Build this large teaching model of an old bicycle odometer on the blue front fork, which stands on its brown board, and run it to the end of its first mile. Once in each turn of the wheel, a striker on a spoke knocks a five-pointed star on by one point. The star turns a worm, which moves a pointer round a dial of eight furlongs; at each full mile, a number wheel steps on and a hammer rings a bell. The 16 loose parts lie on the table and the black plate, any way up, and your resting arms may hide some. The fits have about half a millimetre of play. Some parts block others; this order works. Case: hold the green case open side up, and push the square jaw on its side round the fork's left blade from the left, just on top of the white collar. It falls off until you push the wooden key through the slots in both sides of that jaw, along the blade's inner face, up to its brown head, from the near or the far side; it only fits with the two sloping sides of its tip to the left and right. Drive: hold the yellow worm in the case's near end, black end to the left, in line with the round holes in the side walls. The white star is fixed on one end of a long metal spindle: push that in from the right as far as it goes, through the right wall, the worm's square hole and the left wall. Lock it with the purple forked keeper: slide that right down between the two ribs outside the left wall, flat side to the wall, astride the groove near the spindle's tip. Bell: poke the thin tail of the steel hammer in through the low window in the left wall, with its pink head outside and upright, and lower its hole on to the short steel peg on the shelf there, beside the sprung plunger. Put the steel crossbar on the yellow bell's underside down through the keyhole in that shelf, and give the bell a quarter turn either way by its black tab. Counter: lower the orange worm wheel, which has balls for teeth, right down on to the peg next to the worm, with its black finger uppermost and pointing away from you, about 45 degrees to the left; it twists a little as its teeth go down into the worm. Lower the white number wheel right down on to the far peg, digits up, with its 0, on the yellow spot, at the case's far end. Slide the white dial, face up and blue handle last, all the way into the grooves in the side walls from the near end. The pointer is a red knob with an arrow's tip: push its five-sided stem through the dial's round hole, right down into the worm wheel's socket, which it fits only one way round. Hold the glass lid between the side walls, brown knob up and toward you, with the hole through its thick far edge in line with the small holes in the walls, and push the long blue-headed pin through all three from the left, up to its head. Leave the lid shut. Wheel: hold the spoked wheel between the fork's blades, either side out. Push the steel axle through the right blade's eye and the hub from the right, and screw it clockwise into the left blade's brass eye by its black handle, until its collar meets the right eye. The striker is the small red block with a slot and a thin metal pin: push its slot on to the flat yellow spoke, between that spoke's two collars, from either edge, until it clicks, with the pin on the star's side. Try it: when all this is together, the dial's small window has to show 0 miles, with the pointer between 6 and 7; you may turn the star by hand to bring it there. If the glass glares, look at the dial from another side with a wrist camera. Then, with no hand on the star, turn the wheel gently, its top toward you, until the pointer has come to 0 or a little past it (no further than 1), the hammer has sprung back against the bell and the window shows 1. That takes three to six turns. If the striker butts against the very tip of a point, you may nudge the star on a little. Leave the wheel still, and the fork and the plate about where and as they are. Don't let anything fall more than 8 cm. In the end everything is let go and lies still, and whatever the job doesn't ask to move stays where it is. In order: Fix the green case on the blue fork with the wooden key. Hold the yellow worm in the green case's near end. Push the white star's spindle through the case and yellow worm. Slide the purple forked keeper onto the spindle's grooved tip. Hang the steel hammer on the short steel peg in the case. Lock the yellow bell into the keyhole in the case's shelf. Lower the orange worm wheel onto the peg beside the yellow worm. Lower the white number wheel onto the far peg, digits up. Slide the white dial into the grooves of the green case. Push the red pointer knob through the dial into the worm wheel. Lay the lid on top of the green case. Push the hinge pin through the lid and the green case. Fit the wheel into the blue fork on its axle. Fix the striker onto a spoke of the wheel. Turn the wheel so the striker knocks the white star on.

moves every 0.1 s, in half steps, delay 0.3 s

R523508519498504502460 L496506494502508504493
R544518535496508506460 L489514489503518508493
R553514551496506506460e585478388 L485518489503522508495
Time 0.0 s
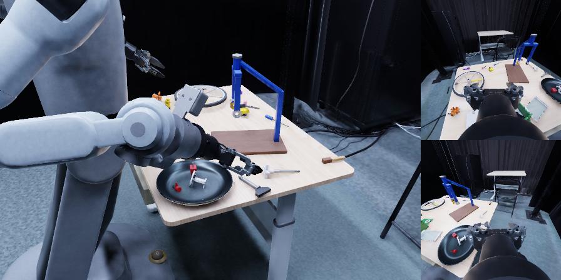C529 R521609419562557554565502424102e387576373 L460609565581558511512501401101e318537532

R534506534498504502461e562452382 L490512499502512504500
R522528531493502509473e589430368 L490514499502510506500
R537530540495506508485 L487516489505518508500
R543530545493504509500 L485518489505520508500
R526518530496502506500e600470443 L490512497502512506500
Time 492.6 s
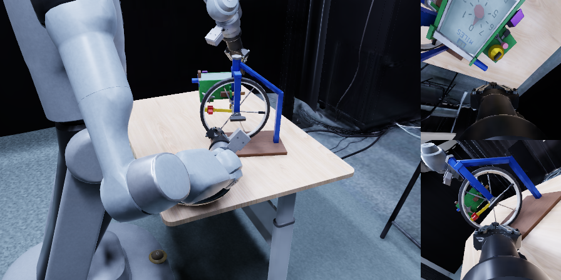C529 R508638515499515599571570491000e472588369 L530612572528588539426494567000e455475559

R573504505498490498500
R568490504500490498500e537498542
R566484504498492500500e535496538
R562470504498494500500
R558460504500494498500
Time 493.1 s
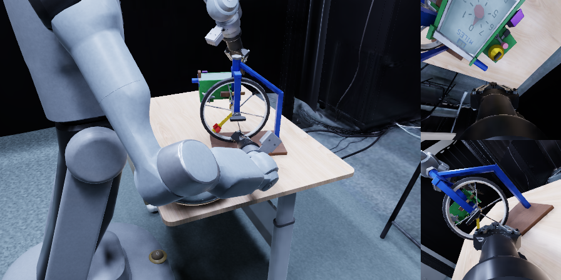C529 R524641516488515598572570498000e483588379 L530612572528588539426494567000e455475559

R546450503500494500500
R538448501500494500500
R528440500
R520436499
R504432500
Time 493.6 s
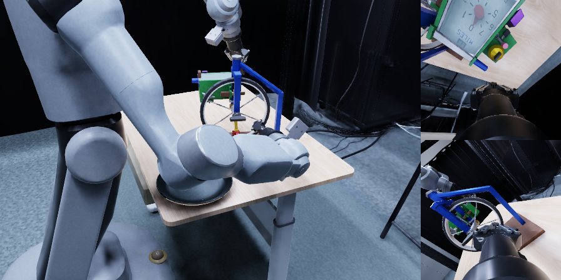C529 R537632518482515597571570502000e492585385 L530612572528588539426494567000e455475559

R494430500
R484436499500502500500
R476442498
R468456498502502500500
R474466498
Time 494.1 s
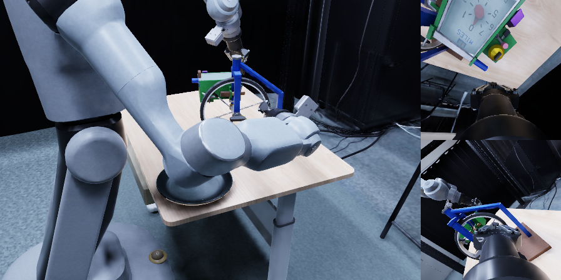C529 R539616518482516597572570502000e494581381 L530612572528588539426494567000e455475559

R474474498500502500500
R476474498500504500500e496482468
R470476496e496480466
R466484496498502498500
R480488499
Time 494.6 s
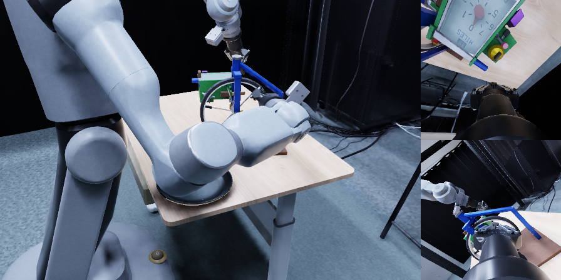C529 R534606517485515598571570500000e491580374 L530612572528588539426494567000e455475559

R490494499
hold
hold
hold
hold
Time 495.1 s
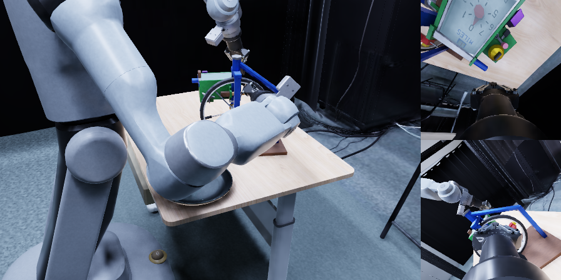C529 R529604517487516598572570499000e490577370 L530612572528588539426494567000e455475559

hold
hold
R508498471
R516496443
R517498451
R482496465500504500500
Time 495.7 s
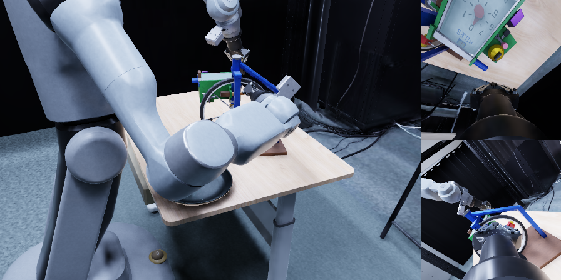C529 R529603516487515598572570499000e489577369 L530612572528588539426494567000e455475559

R452492465502506500500
R446496468500504500500
R439494484500506500500
R429494495500510500500
R418496497502508502500
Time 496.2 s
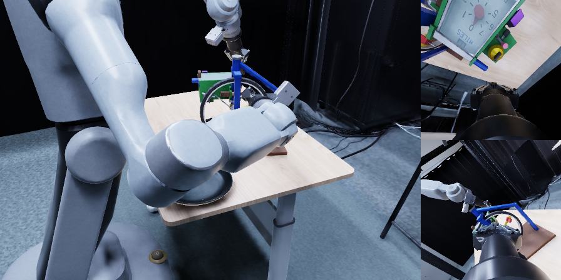C529 R526602504490516598572569496000e484571358 L530612572528588539426494567000e455475559

R444494498
R468500526500502502500
R482506555
R472510564502502500500
R480514555
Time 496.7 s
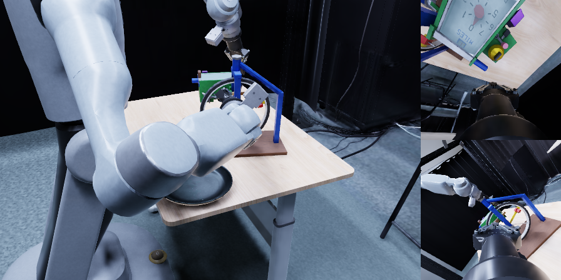C529 R513602503497516599571570491000e476569351 L530612572528588539426494567000e455475559

R468528528500504500500
R458540505500508500500e462524501
R452556497e456522497
R460556499500504502500
R478562497
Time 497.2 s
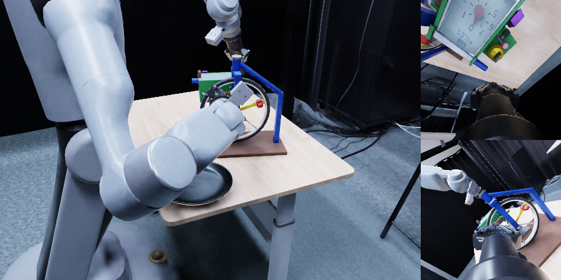C529 R507607514502515599571569488000e474578358 L530612572528588539426494567000e455475559

R482570499
R498570500
R508572499
R522570501500498500500e494528530
R532566502500496500500e500528536
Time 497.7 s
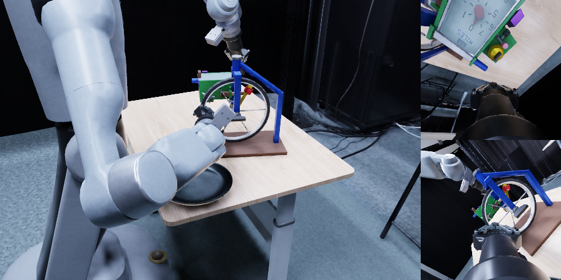C529 R499621514504515599571569487000e467583359 L530612572528588539426494567000e455475559

R548556503498494500500
R554550502498494500500
R560540504498492498500
R560538504498490500500
R571520505498490500500
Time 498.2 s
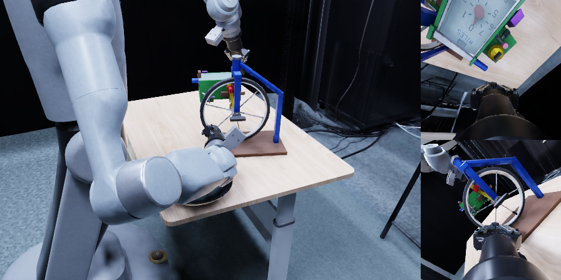C529 R506636514500514599571570490000e469588367 L530612572528588539426494567000e455475559

R571514505498490500500
R571500505500492498500e539502546
R563494506498492498500e535500542
R542492503
R532490504500498500500
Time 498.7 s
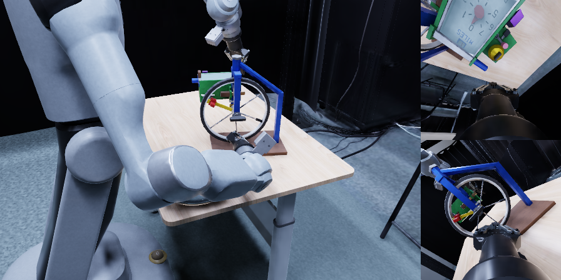C529 R521641516490515598571570496000e479589377 L530612572528588539426494567000e455475559

R524490504500496500500
R518490505
R518488503500496500500
R518486503
R528478504500496500500
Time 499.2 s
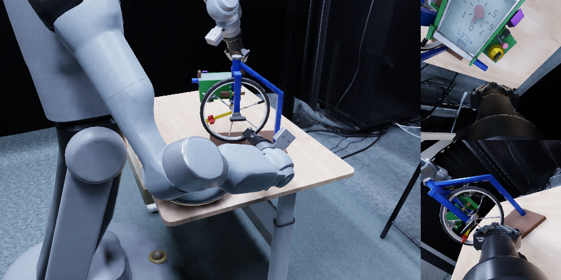C529 R531638517487515598572570499000e485589384 L530612572528588539426494567000e455475559

R524476504500494500500
R516486503
R504498502
R496504500
R496502502
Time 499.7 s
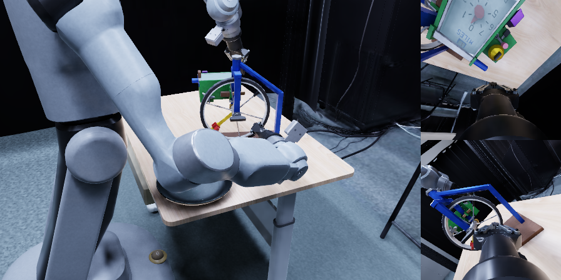C529 R536634517483515598572570502000e490587386 L530612572528588539426494567000e455475559

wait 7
R502500472 L500482500500500500540
R502498444500502500500 L500466500500500500540
R509490429498504500540 L500460500500500498540
R508478441500500500540 L498470496498500500540e477488514
R507474455502500498540 L496476496498500500530e479494515
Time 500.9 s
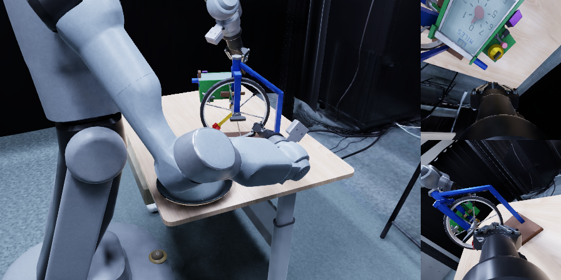C529 R536634514483515597571570502000e490586385 L531610572528588539426494567017e454474559

R506484472500500500540 L500484498500500500517
R501484480500500500529 L500494496500502500505
R503478482502500500517e491496483
R505480482502500500505
R503484486
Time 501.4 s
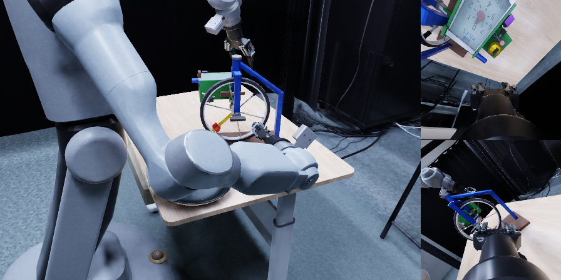C529 R538630502483516597572570501059e488582375 L530604572529588539426495567069e450471561

R501486488
R501488490 Le497508512
R501490490 Le495510512
R501490490 L496504498
R501490490 L496504500
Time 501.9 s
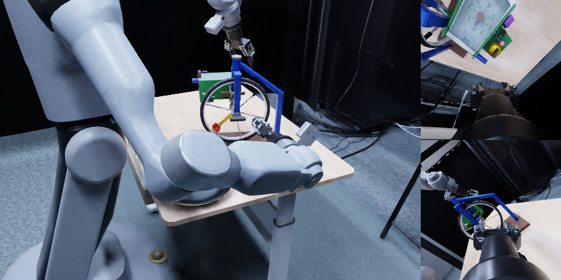C529 R539626498483515597572570502070e487581372 L531603572529588538426495567069e450471561

R499490492 L498504500
R500494496
hold
hold
hold
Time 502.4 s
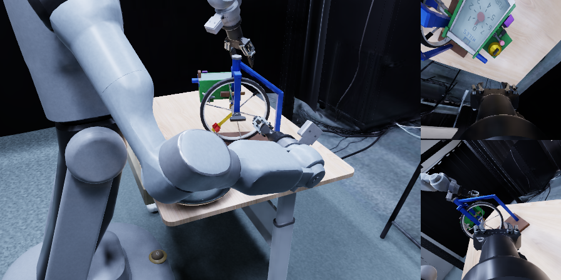C529 R539624496483515597572570502070e487580370 L531603572529588538426496567069e449472562

hold
hold
hold
hold
hold
hold
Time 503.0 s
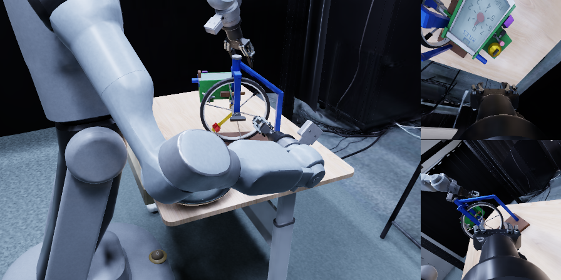C529 R539624496483515597572570502070e487580370 L530604572529588538426495567069e449472562

hold
hold
hold
hold
hold
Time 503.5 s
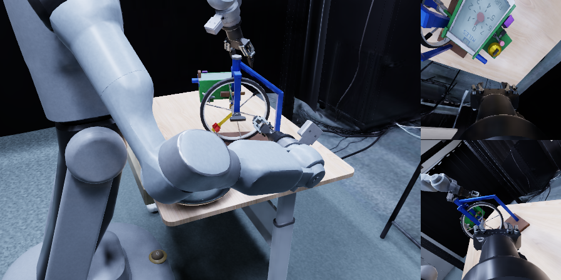C529 R539624496483515597572570502070e487579370 L530604572529588538426495567069e449472562

hold
hold
hold
hold
hold
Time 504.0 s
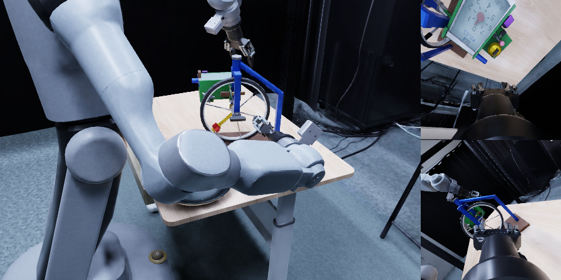C529 R539624496483515597572570502070e487579370 L530604572529588538426495567069e449472562

done
